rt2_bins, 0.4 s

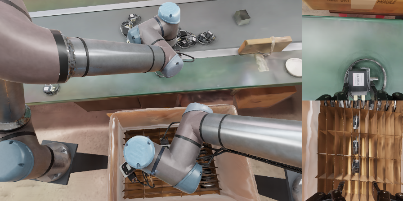R 68 106 31, 0 0 -100, -98 -21 0, 52. L 523 78 37, 0 3 -100, -24 97 3, 39. Camera 50 52 737, 35 10 -93, 12 -99 -6

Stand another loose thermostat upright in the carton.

0 145 125 213 142 133 98 104 96 143 184 77 133 176 255
